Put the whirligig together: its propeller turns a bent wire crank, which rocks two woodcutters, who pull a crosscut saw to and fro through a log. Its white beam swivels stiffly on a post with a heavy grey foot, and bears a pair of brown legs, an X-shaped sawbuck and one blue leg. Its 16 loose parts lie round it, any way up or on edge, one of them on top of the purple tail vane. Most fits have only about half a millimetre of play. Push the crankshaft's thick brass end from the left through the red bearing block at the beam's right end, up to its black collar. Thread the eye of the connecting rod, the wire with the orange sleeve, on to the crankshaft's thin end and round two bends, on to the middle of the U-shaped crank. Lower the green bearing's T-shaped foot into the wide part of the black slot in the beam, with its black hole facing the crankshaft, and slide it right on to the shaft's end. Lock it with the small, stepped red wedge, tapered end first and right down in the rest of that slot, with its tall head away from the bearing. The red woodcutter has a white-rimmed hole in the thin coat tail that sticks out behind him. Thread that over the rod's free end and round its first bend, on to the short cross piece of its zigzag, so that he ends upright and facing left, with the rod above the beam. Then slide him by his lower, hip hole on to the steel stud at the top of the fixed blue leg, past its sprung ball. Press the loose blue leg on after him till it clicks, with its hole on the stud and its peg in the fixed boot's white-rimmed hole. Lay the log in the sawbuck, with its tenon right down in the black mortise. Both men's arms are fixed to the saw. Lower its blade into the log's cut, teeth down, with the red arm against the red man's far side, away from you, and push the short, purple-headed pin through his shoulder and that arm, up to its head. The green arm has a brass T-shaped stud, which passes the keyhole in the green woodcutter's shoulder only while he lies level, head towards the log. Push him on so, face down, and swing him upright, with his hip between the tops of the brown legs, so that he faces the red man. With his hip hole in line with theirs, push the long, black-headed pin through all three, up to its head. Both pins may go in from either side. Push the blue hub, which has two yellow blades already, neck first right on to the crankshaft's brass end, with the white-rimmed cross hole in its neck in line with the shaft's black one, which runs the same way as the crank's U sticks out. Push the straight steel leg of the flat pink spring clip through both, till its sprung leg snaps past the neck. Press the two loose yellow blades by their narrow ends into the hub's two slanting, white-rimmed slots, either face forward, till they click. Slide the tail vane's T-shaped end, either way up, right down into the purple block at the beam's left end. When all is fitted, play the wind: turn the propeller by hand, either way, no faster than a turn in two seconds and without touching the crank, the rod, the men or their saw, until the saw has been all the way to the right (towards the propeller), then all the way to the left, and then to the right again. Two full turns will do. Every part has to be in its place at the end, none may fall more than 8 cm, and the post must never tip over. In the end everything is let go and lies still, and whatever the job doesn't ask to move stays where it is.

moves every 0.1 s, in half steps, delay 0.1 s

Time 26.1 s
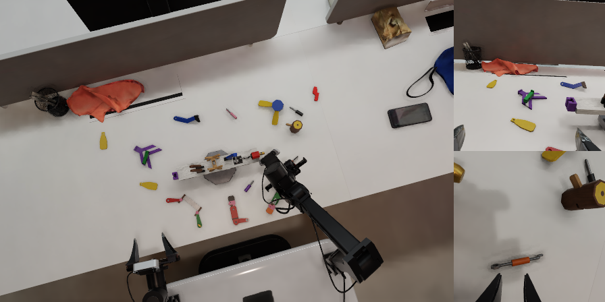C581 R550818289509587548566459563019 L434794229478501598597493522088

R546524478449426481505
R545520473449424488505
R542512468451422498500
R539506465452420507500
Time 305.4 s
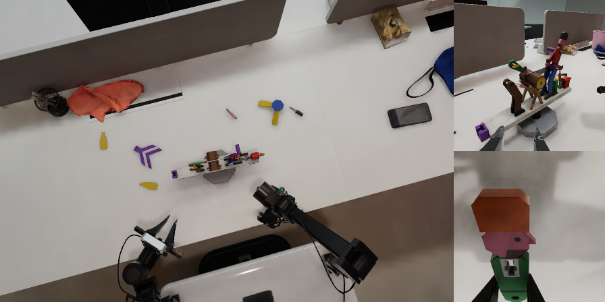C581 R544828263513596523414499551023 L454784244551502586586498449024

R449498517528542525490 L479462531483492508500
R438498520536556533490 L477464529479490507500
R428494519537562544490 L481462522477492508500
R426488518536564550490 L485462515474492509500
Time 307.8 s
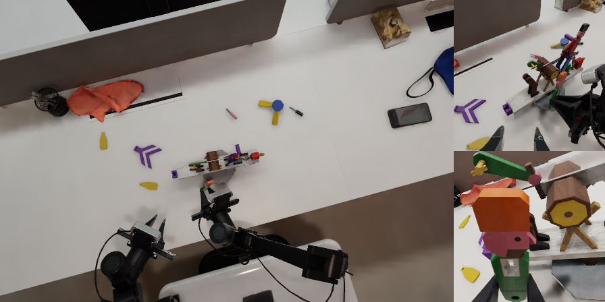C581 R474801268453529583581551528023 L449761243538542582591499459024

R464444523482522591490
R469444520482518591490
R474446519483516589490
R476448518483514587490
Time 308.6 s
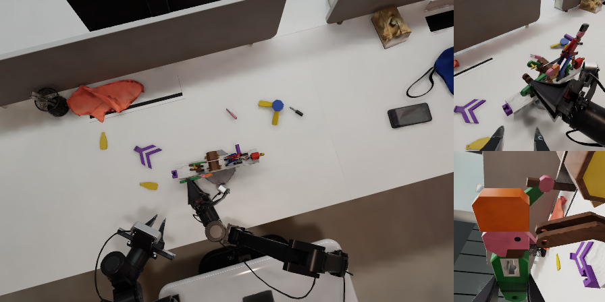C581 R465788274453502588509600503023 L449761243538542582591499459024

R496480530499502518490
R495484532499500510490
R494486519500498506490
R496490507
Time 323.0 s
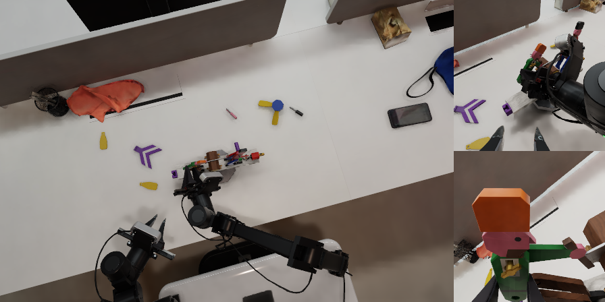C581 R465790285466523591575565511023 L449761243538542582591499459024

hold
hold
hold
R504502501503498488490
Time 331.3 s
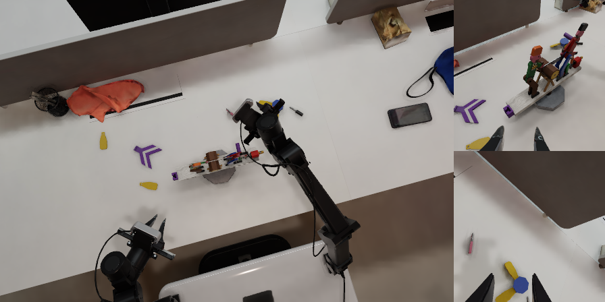C581 R520771332473564572560453564031 L449761243538542582591499459024

R579602566474488495500
R584608549471488498500
R585610537470490498500
R586614520466490501500
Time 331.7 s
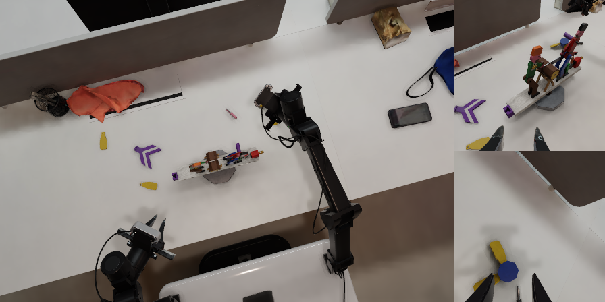C581 R539790343474576560557463573031 L449761243538542582591499459024

R588618511464492502500
R590616497461494505500
R593618487461496505500
R584604476462498508500
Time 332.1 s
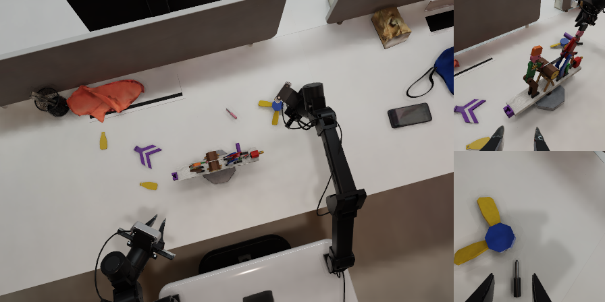C581 R558811344473587541558481579031 L449761243538542582591499459024

R575592471466498511500
R550570471472498511500
R530552475480498511500
R507528483489496509500
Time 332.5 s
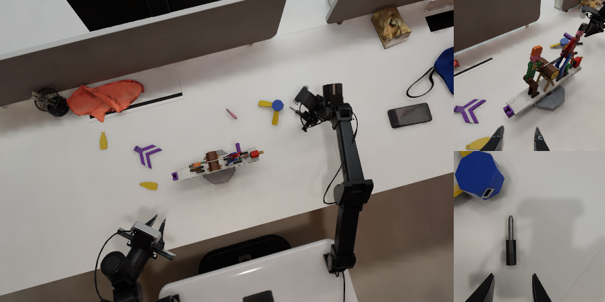C581 R571823340471592527560496580031 L449761243538542582591499459024

R496514491493496509500
R491510493496496507500
R493508494496498505500
R493508496496498505500
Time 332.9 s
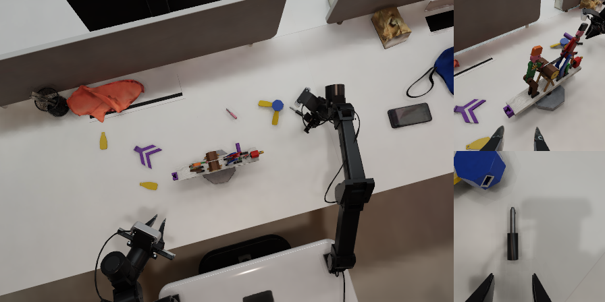C581 R571825339470592525560498580031 L449761243538542582591499459024

R493506496496498505500
R495504496
hold
hold
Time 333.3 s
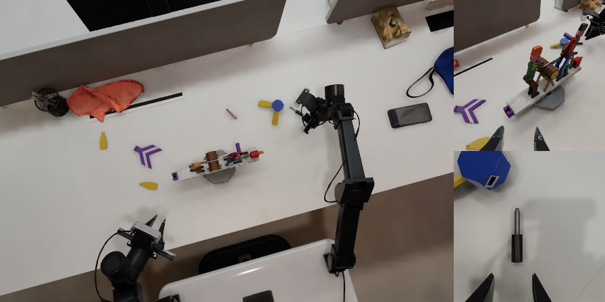C581 R570825339468592524559500581031 L449761243538542582591499459024

hold
hold
R495514503
R491526508
R489530509
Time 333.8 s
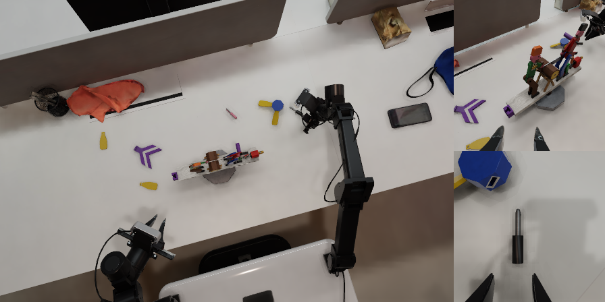C581 R570827340467592523559500581031 L449761243538542582591499459024

R488528507
R490522507
R491520508
R495514505
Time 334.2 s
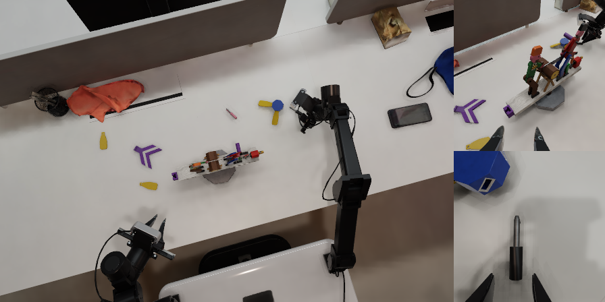C581 R568831341467591523558500582031 L449761243538542582591499459024

R495512505
R495512505
R496514505
R496514505
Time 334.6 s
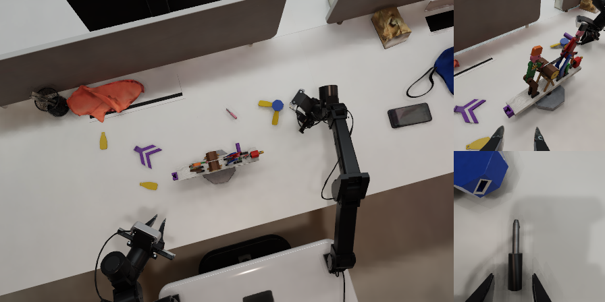C581 R567833341467591523558500582031 L449761243538542582591499459024

R495516505
R495512505
R497506503
R499504502
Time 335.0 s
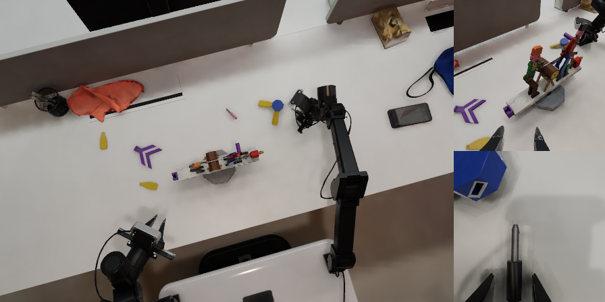C581 R566835342467591523558500582031 L449761243538542582591499459024

hold
hold
hold
hold
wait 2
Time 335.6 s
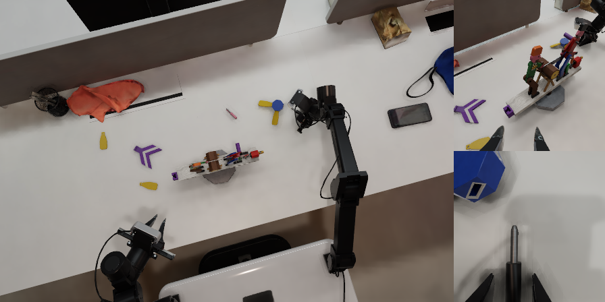C581 R567835342467591524558500581031 L449761243538542582591499459024

hold
hold
R501502498500500500469
R500500500500500500469
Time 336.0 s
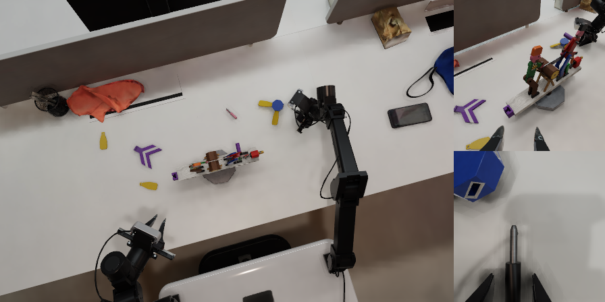C581 R567836342467592523558500581018 L449761243538542582591499459024

R500498500500500500482
R502496501501500498489
R500498500500500500489
R500498500500500500489
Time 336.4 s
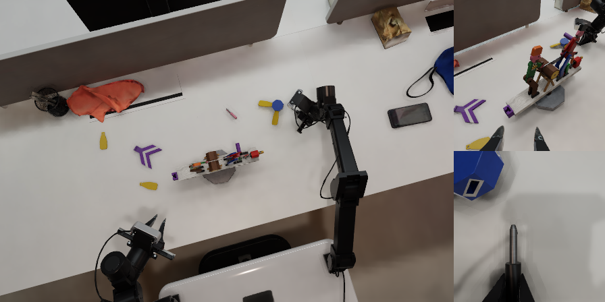C581 R567836342468592523558500581011 L449761243538542582591499459024

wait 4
R500480500
R500462500
R500456500
R499462496
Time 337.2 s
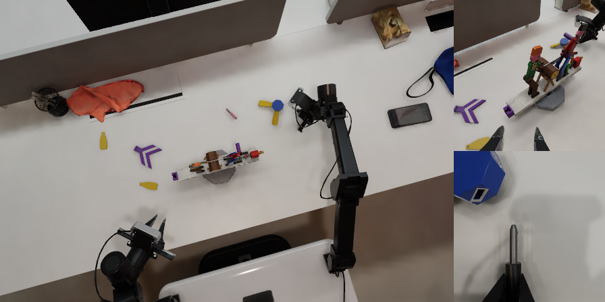C581 R567831342468592524558499581011 L449761243538542582591499459024

R499478496
R501490496
R500494500
R500494500
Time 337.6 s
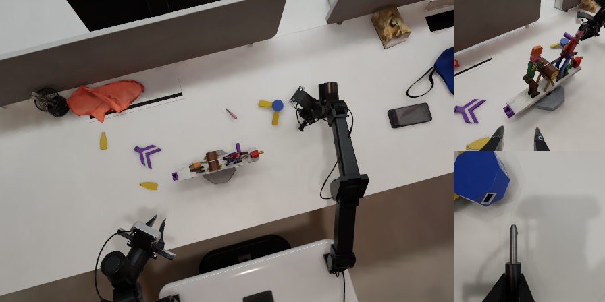C581 R567828342468592523558500581011 L449761243538542582591499459024

R500496500
hold
hold
hold
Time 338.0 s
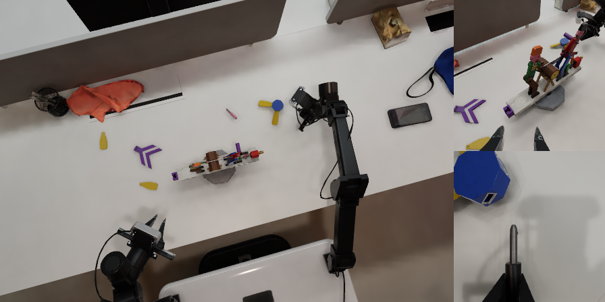C581 R567828342468592523558500581011 L449761243538542582591499459024

hold
R480480503506502500490 L507494519496512505500
R463462506511502499490 L514488539493526509500
R431434507517504499490 L529490566490546512500
R415418505521508500490 L539494582490560514500
R404402500526510505490 L546510592495568511500
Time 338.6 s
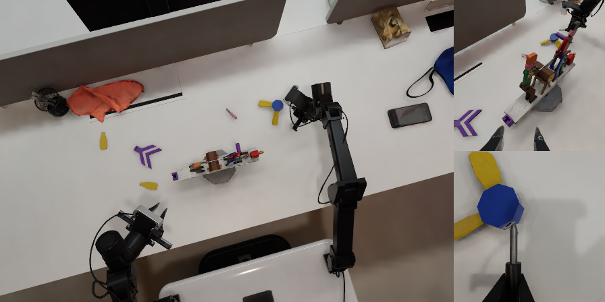C581 R556818342468590531559493580011 L452758256552550569579501439024

R402396495527512508490 L551522592498570506500
R403394489526514510490 L555540584502568501500
R405394483528514512490 L557550577503564497500
R410394474525514515490 L552546557506554493500
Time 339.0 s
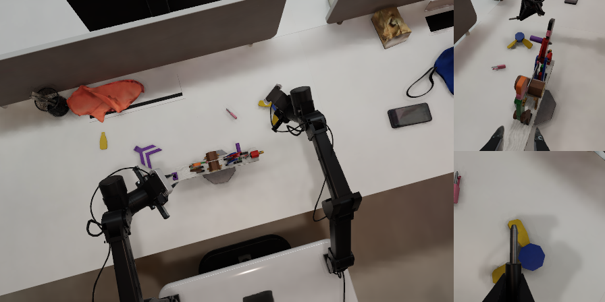C581 R536798339465581548564484575011 L460766275574552542548503412024

R413392469526514520490 L545542540505542491500
R426408466519512520490 L535530524505532491500
R436422469515510521490 L530526517505524491500
R448440471509510519490 L520512504502514492500
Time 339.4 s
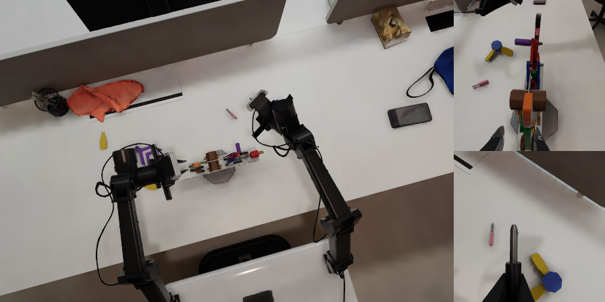C581 R520780331459570559570483569011 L466775283583548527529504404024

R454448470508510517490 L514496496502508494500
R447442460509510521490 L508488494502504494500
R442436450507510527490 L506492493
R425444427496512534490 L506496493
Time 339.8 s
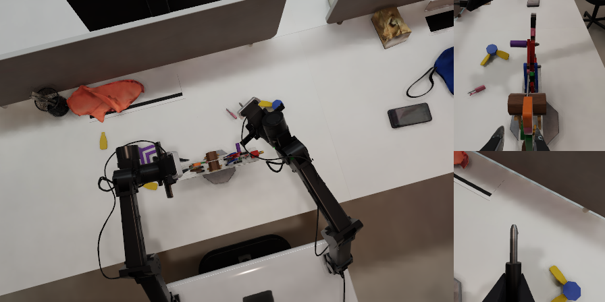C581 R510770322453562563574490566011 L467775283584547525526505404024

R413458411486512542490 L505494495
R411480397475512543490 L505492497
R417492397471512542490 L503494497
R429494399468514539490
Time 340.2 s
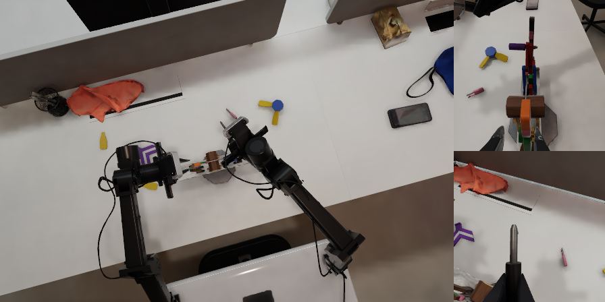C581 R493765302441557557576517562011 L467774283585546525526505403024

R434494398466514538490
R440494389462512537490
R442496382460512538490
R449510394461512535490
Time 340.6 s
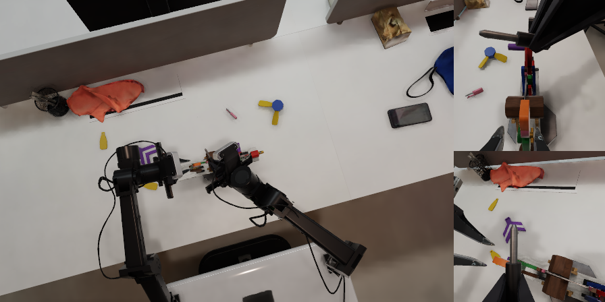C581 R481765279431556546572547551011 L468774283585546525526504403024

R453522412462512531490
R463544454467512520490
R470556481473508513490
R473570501479506509490
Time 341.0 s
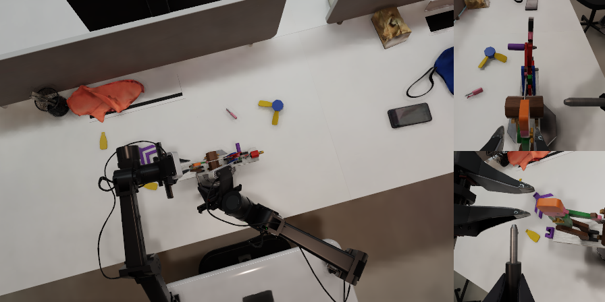C581 R475772266426556538567566534011 L468775283586546525526504403024

R474584503480506505490
R479582502480504505490
R480574503482504505490
R484558504486504506490
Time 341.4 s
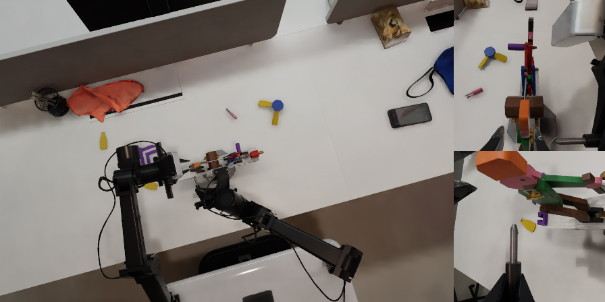C581 R472788265426560531567571523011 L468775283586546525526504403024

R489548503488504505490
R490536505491504504490
R491532510493504502490
R490522522
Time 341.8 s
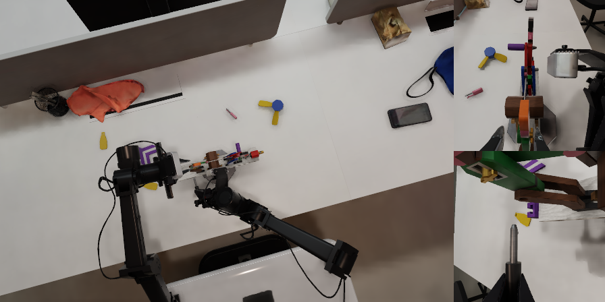C581 R471795265425560528566573517011 L468774283586546525526504403024

R489512532
R490502526
R494498515
R495502505
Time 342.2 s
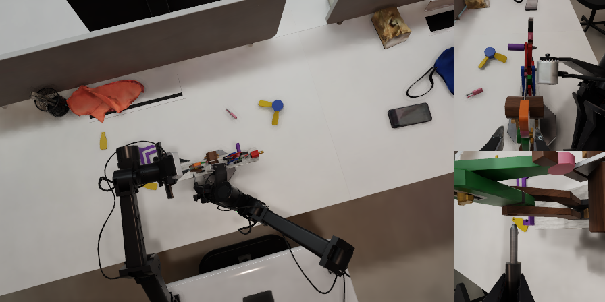C581 R470796268425560528566574516011 L468774283586546525526504403024

R496504505
R496506505
R496506505
R496502505
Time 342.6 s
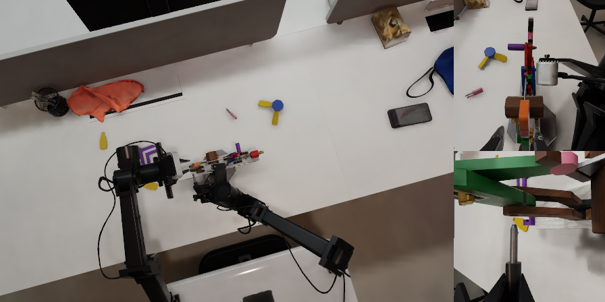C581 R469797268426561528566574516011 L468774283586546525526504403024

R498498506
R499498504
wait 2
L506502502
L513506504
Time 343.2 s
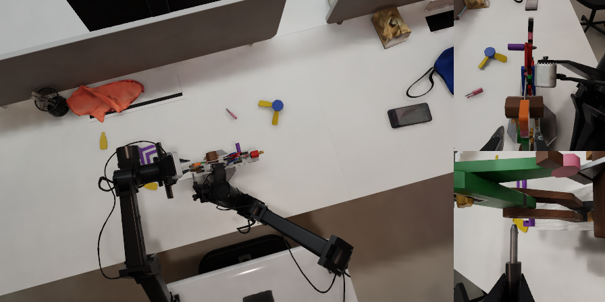C581 R469796269425560528566574516011 L468775282586546524525504403024

L517508505
L515508506
L512508508
L510508509
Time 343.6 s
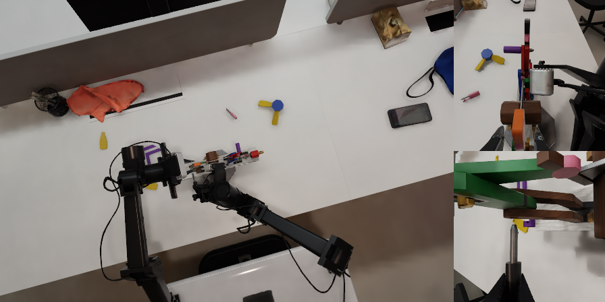C581 R469796269425560528566574516011 L471776283586545524525504403024

L508506509
L506508508
L509508507
L509508507
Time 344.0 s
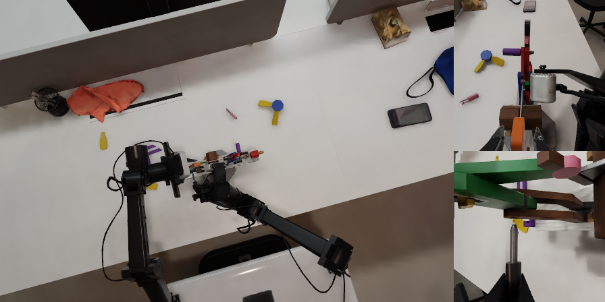C581 R469796269425560528566574516011 L473777283586545524525504403024

L502506507
L496506505
L495506505
L495506505
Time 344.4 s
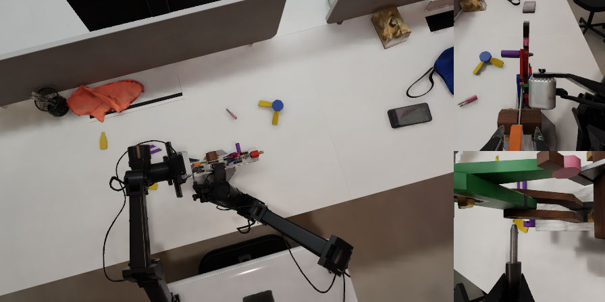C581 R469796269425560528566574516011 L474777283586544524524504403024

L495504505
L496504505
L497504503
L497502503
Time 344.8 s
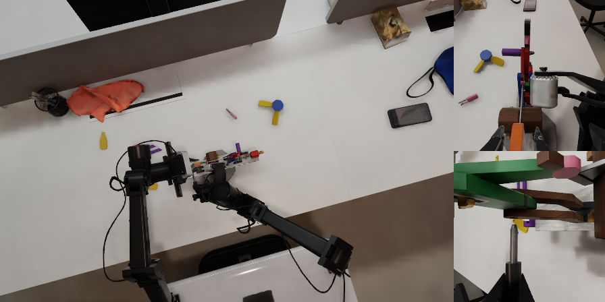C581 R469796269425560528566574516011 L474778284586545524525504403024

hold
hold
hold
L500500500500498500475
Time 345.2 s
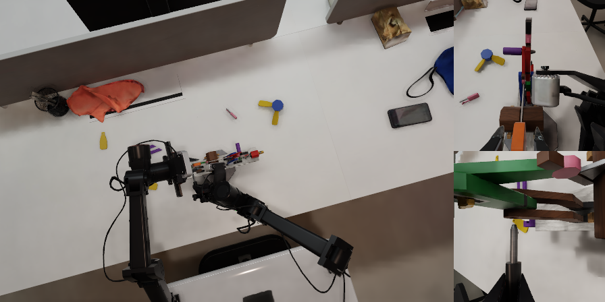C581 R469796269425560528566574516011 L474778284586546524525504403024

L500500500500500500475
L500500500500500500487
L500500500502500501492
L502498501500500500492
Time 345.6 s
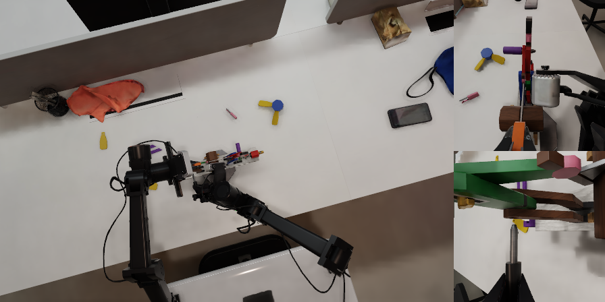C581 R469796269425560528566574516011 L474778284585546525526504403008

L502498501500500500492
hold
hold
hold
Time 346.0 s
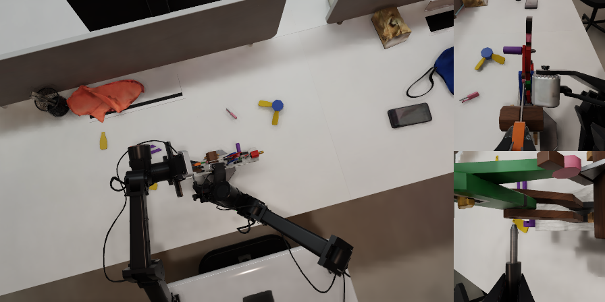C581 R469796269425560528566574516011 L474778284585546525526504403008

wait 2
L499498502499500502492
L499496502497500503492
L499498502496498505492
L499506504496498507492
L499508504496498507492
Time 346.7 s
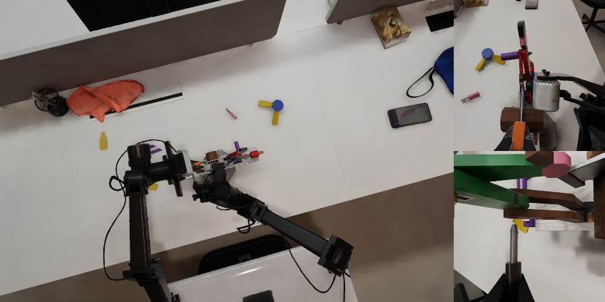C581 R469796269425560528566574516011 L474776284584548525526503404008

L499508504496498507492
L497508503496498507492
L497508503496498507492
L497508503496498507492
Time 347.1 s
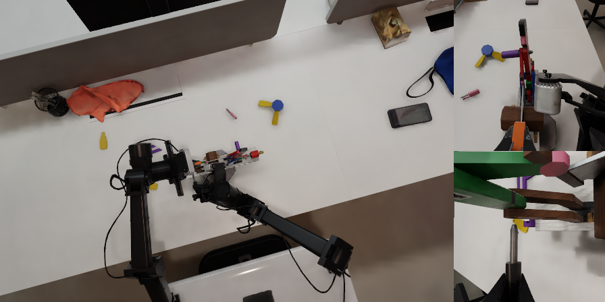C581 R469796269425560528566574516011 L474776284583550524527502404008

L497508503496498505492
L498508501
L499506502
hold
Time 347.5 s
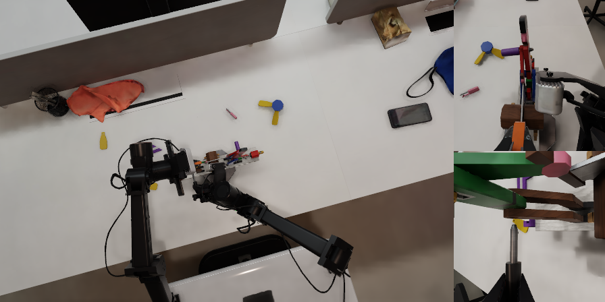C581 R469796269425560528566574516011 L474776285582552524527502404008

hold
hold
R499500504502502501490
R498500506504506499490
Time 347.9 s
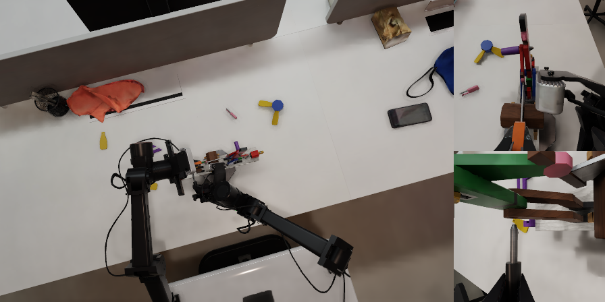C581 R469796269425560529566574516011 L474777285582552524527501404008

R499500504504506499490
hold
hold
hold
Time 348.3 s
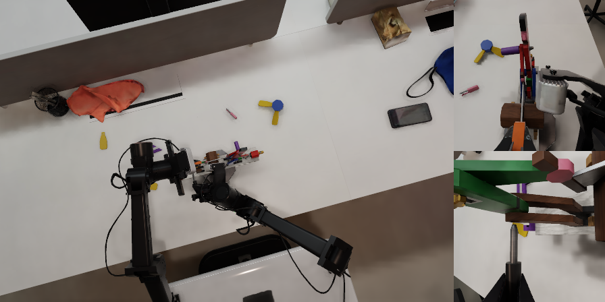C581 R469796269426560532566573517011 L474777285582553524527501404008

hold
R501502502
hold
R501502504
R500502506
R500502506
R499500504
R499498504
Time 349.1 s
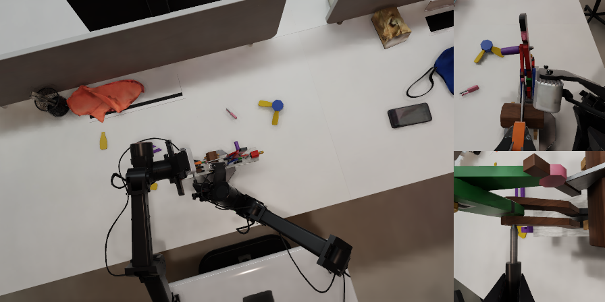C581 R469797270427560532567573516011 L474777285582553524527501404008

R498498506
R498498506
hold
hold
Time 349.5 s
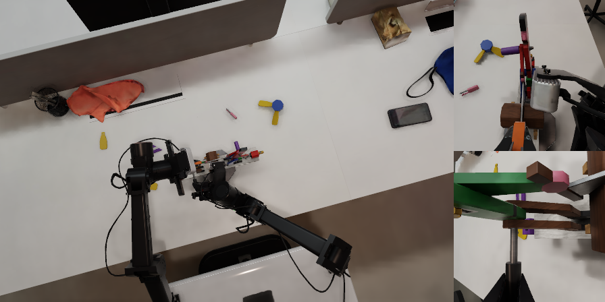C581 R469796271427560532566573516011 L474777285582553524527501404008

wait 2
R499500502
R501500504
R501500504
R501502504
